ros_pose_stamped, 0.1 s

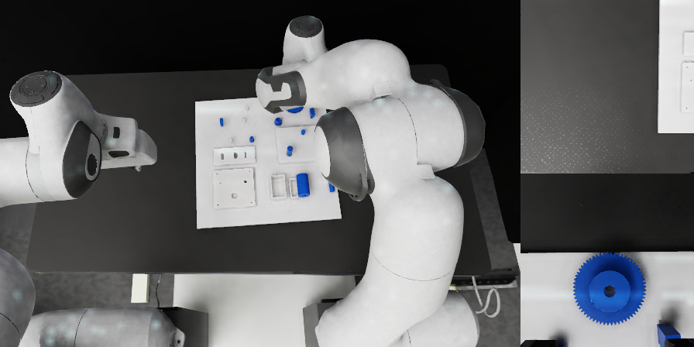R 602 -150 88, 1 0 -100, 2 -100 0, 52. L 324 254 304, -3 -2 -100, 4 -100 2, 77. Camera 15 -39 1057, 35 0 -94, -4 -100 -1
right_pose: {position: {x: 0.6022, y: -0.1503, z: 0.0876}, orientation: {x: 1.000, y: 0.012, z: 0.007, w: 0.001}}
right_gripper: {position: 0.0517}
left_pose: {position: {x: 0.3243, y: 0.2542, z: 0.3035}, orientation: {x: 1.000, y: 0.018, z: -0.015, w: 0.010}}
left_gripper: {position: 0.0774}

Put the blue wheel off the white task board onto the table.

right_pose: {position: {x: 0.6331, y: -0.1506, z: 0.0678}, orientation: {x: 1.000, y: 0.013, z: 0.000, w: 0.001}}
right_gripper: {position: 0.0520}
left_gripper: {position: 0.0780}
